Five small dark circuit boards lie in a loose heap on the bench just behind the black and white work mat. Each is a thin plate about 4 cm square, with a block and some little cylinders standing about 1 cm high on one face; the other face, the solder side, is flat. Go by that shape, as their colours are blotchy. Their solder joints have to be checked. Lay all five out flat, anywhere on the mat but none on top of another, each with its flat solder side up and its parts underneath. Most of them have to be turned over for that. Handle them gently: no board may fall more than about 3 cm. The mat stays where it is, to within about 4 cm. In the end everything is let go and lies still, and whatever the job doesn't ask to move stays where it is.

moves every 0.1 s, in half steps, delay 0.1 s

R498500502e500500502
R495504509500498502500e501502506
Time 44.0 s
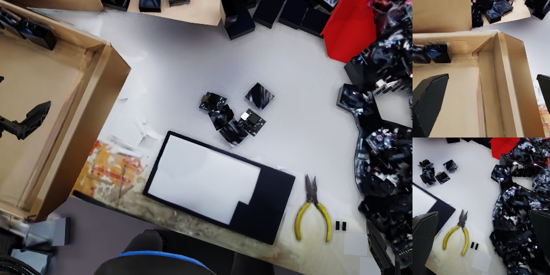C579 R566666256478559577597504524082e557663196 L433671301541561568588494453082e420663237

R491508520503494504500e504504512
R484512531503490506500e505506518
R476514540503486510500e506508525
R467518549503484510500e507510531
R460520557503482510500e507510535
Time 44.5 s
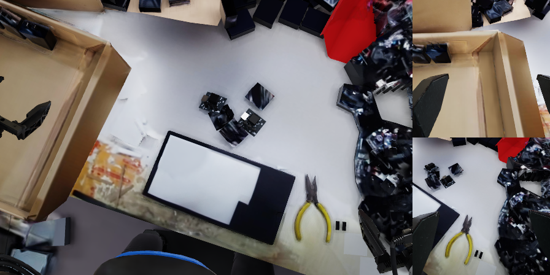C579 R563669261472557577595508529082e558664199 L433671301541561568588494453082e420663237

R451524562502480512500e508508541
R441526567502478512500e509508545
R433526569500476512500e507506549
R425528568500476510500e508506551
R417528567497476509500e506504554
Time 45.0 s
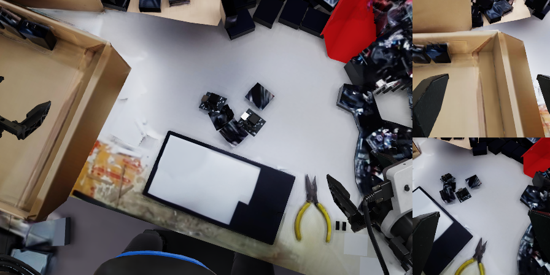C579 R552675275457554572589516542082e559666208 L433671301541561568588494453082e420663237

R410530562497476507500e504502556
R407530556495476505500e503498558
R406534550492478503500e500496557
R408536544492480499500e500492557
R410538534491482495500e498490555
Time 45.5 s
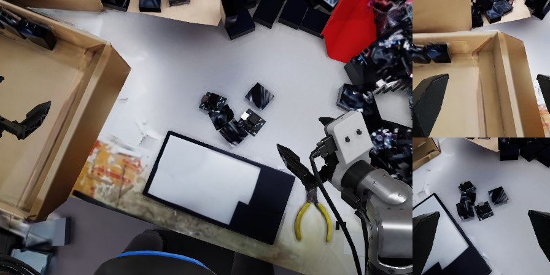C579 R534683288444555562581521554082e560667221 L433671301541561568588494453082e420663237

R417540527491484491500e498488553
R424540521490486489500e496486553
R436542516490488485500e496484551
R449544510489492483500e495482547
R461542508491494479500e494480543
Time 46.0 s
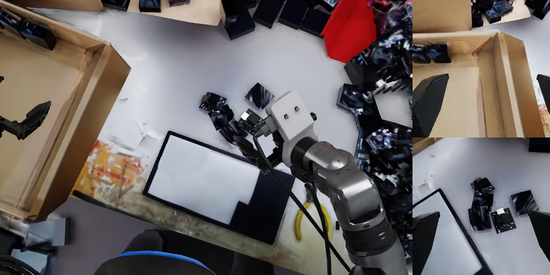C579 R519692293444564552578520560082e559665231 L433671301541561568588494453082e420663237

R473540506491496479500e494480541
R481536505493498479500e493480537
R491532505495500479500e495482531
R497526507499500478500e496482529
R503520508499502480500e496484525
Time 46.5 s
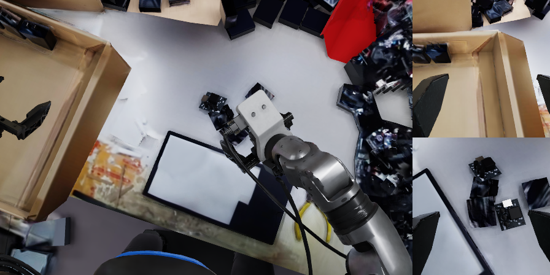C579 R515704293456578544579510560082e558661240 L433671301541561568588494453082e420663237

R503512508500502484500e497486521
R503504510502502490500e498488516
R500496510503500493500e500490512
R498490512e499492508
R494484513
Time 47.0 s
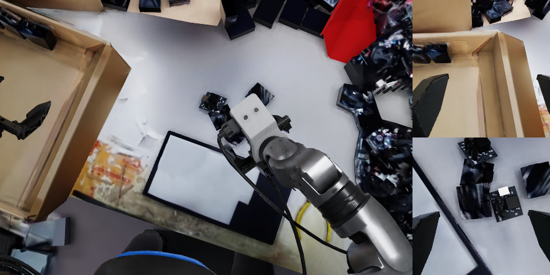C579 R517709292466584542580502559082e558659243 L433671301541561568588494453082e420663237

R494484513507500503500
R492482513507498503500
R492482513507498503500
R494482511506498501500
R494482513507500503500
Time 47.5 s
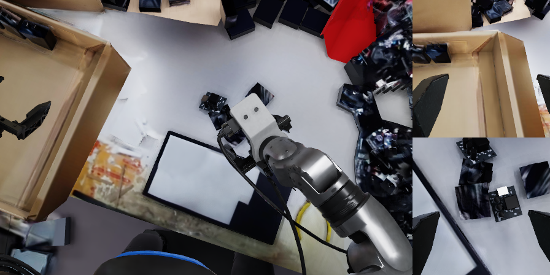C579 R517709292467584543581502559082e558659243 L433671301541561568588494453082e420663237

R494482513507500503500
R494482513
R494482513
R494482513
R494482513
R494482513
R494486511
R495488509
R497494505
R499494504
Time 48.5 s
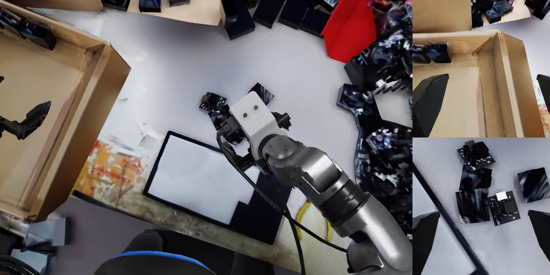C579 R516707293466583544581502559082e558659243 L433671301541561568588494453082e420663237

R499496504
R499496504
R499496504
R498496502
R499496504
R498496502
R498496502
R498496502
R498496502
R496504499505496495494
R491512495513494490494
R488522490518492485487
R484526486520490483487
R486522490520492485487
R486522500515494490487
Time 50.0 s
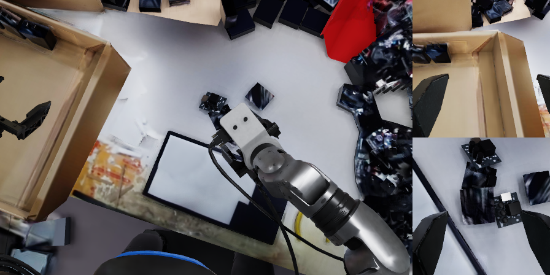C579 R514710292470581551578490562064e557661241 L433671301541561568588494453082e420663237

R487526508511494492487
R490528512507496493490
R494526513505498493495
R490524516
R494520515
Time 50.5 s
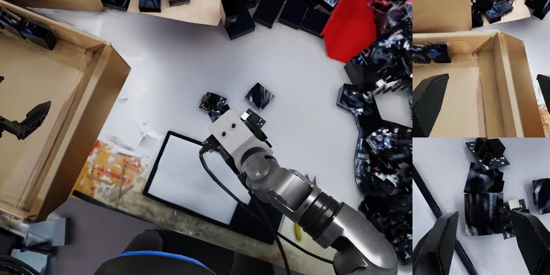C579 R512715293473579555576482563048e554664241 L433671301541561568588494453082e420663237

R496518513
R497510507
R496506503
R496502501500498500494
R496502501500496500494
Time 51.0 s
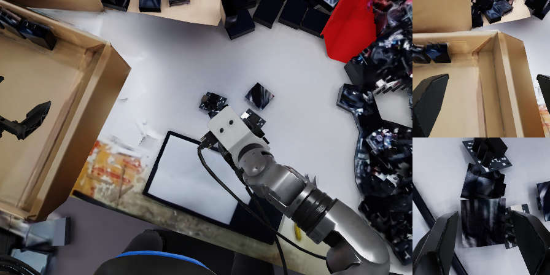C579 R512718296473579556576481562047e552665242 L433671301541561568588494453082e420663237

R494502501500496500487
R496502501500498500487
R498502500500498498487
R496502501500498500488
R496496499500498500494
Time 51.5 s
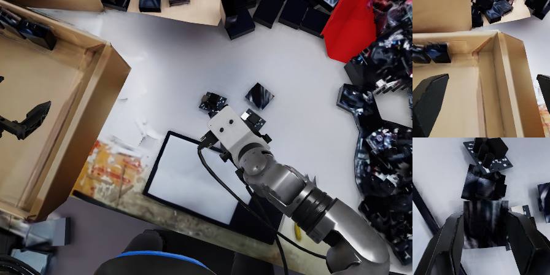C579 R511718296473579556576482563036e552665243 L433671301541561568588494453082e420663237

R496488499500498500494
R495474495500498500494
R497462494502500500504
R494456489
R494454487
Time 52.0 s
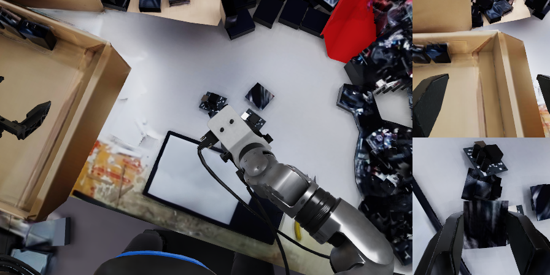C579 R511714295473578556575481563036e553664243 L433671301541561568588494453082e420663237

R494462487
R494468489
R497482494
R498490498
R498496502
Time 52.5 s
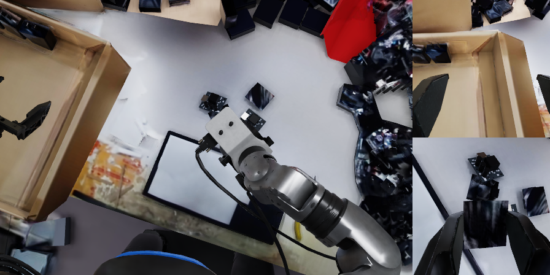C579 R511707293473578556575481563036e555662242 L433671301541561568588494453082e420663237

hold
hold
hold
R505494491495500497500
R511492480491500493500
R511490478489500496500
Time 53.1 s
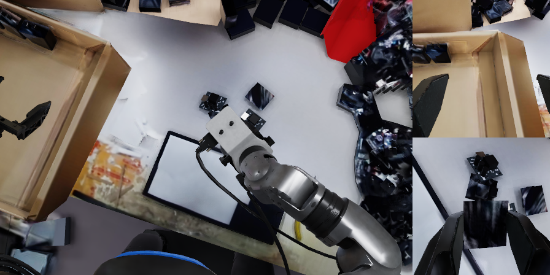C579 R511707292474579555575481563036e555662242 L433671301541561568588494453082e420663237

R513496476489500496500
R514500474491502495500
R518504469489502494500
R514506474491502495500
R514506474491502495500
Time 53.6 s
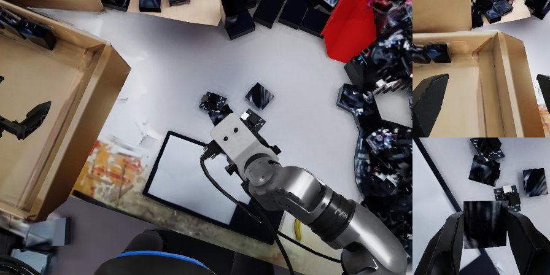C579 R514706287477584550575483564036e556661242 L433671301541561568588494453082e420663237

R514508472491502495500
R518510469489502496500
R515510476491500497500
R514512474491500497500
R514514472491500495500
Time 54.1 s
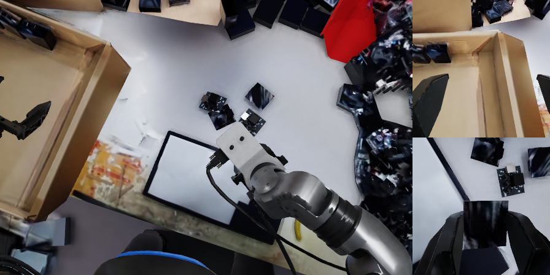C579 R518707282481587545576484564036e558661239 L433671301541561568588494453082e420663237

R515514467489502496500
R513510476491502495500
R512514474491502497500
R514518472489502496500
R516520469489502496500
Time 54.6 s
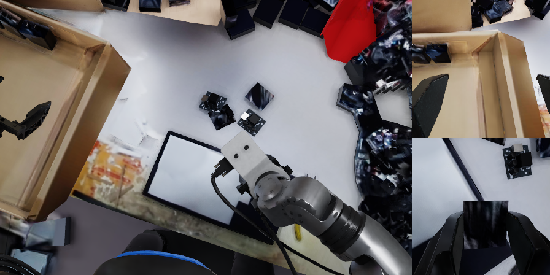C579 R521709277484590540576485563036e559661237 L433671301541561568588494453082e420663237

R513516476491500495500
R513520476489500496500
R512526472487500496500
R514532470485502494500
R513526476489502494500
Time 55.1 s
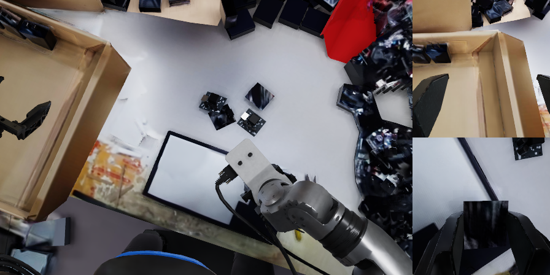C579 R523712274486592536576487564036e560661236 L433671301541561568588494453082e420663237

R509524480491502495500
R507528481493500497500
R506526485493500497500
R502522490
R503516491
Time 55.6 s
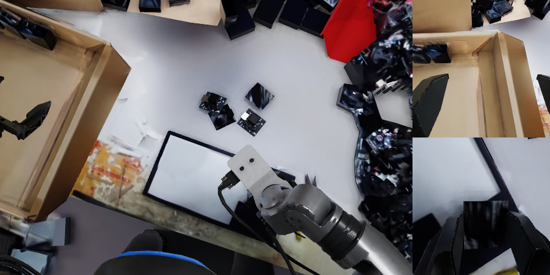C579 R525716270489594531576488563036e560662235 L433671301541561568588494453082e420663237

R501512494
R499510492498500500514
R499508492498500500512
R499506492498500500507
R499506490
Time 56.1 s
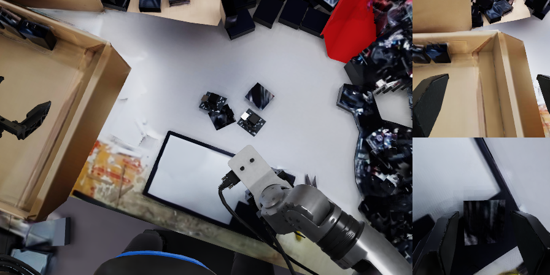C579 R525717271489594531577488563047e560662235 L433671301541561568588494453082e420663237

R499506490
R499506490
R499494494
R498482498
R499476506500516502500
R498476514503530504500
R497482519503538506508e489510506
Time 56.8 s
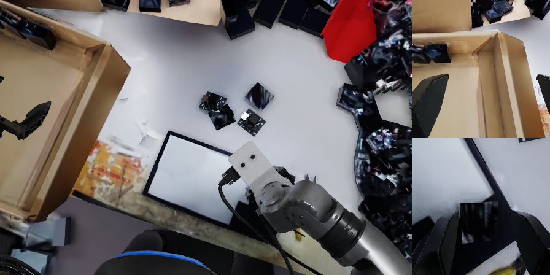C579 R524714272491594534580487559047e559663235 L433671301541561568588494453082e420663237

R501486520501536504508e489506508
R500490516501530504505
R499492518501528504500
R498490525503528504500
R496492527503530506500
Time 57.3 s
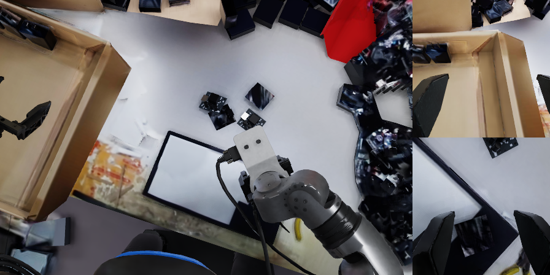C579 R524710278497592538592487538054e556665237 L433671301541561568588494453082e420663237

R498496516501520504500
R498496516501518504500
R497496523501520504500
R496494527503526504500
R499496520500522502500e477514508
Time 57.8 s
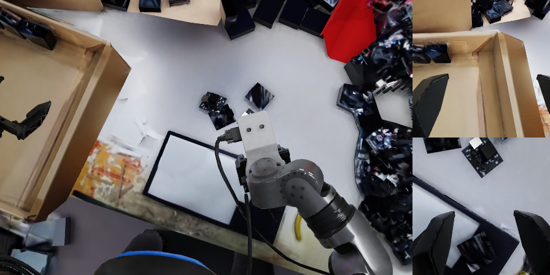C579 R523708283501591541597489521054e553666239 L433671301541561568588494453082e420663237

R499498520500520502500e475514506
R500498526502522502500
R502498530502524502500
R502496526502522502500
R502498524502522502500
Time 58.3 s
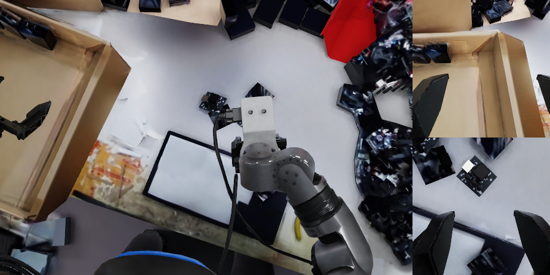C579 R522707289505591542599491506054e548668242 L433671301541561568588494453082e420663237

R500500526504524501500
R499500531504526501500
R500500524502520500500
R501500522502520500500
R499500522504520501500e473506508
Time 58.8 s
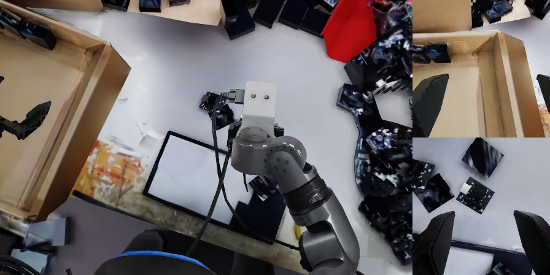C579 R522706295511590543599493488054e544668245 L433671301541561568588494453082e420663237

R498500525504522501500e471506508
R500500524504520501500
R506502523504520499500
R501502520504518499500
R498502516502518500500
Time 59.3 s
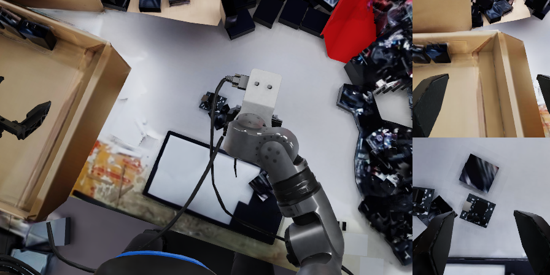C579 R522706300517589543596495472054e539669247 L433671301541561568588494453082e420663237

R496502517502516502500
R496502515502514502500
R498502510502510500500
R498500510504510499500
R496500511504510499500
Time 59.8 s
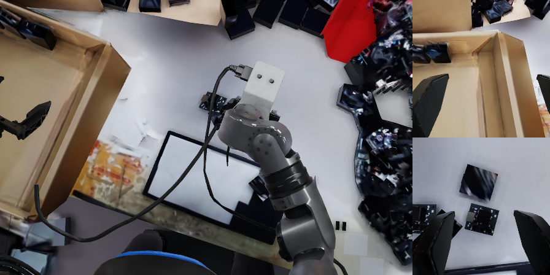C579 R522707303521588542592497460054e536668249 L433671301541561568588494453082e420663237

R496500513504510499500
R496502511504510499500
R496502511504510499500
R496500511504510501500
R496500511504508499500
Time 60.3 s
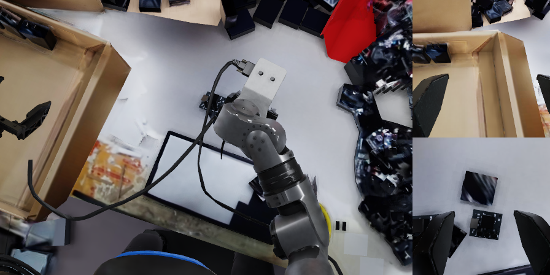C579 R522707305524588541588498453054e534668250 L433671301541561568588494453082e420663237

R495502509502506500500
R495504509
R495504509502502500500
R495504509504502499500
R493504509504502499500
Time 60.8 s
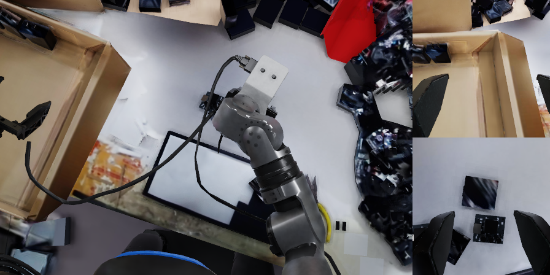C579 R522709307526588540585499447054e532667251 L433671301541561568588494453082e420663237

R493502507
R493500505
R495498505
R494496503
R492496503
